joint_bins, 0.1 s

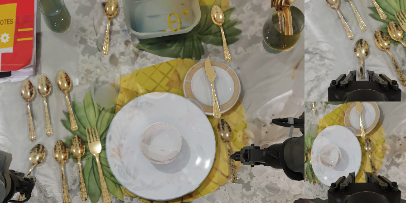R joints 6 -18 -68 139 140 -27 34, 250 -248 124, 24 36 -90, -25 -87 -42, 25. L joints -41 -37 116 -114 -106 29 -24, 361 224 15, 18 -12 -97, -56 -83 0, 26. Camera 155 -22 1174, 25 -8 -97, -29 -96 0

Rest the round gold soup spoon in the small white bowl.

128 128 128 128 128 128 128 73 124 124 134 128 126 124 129 0
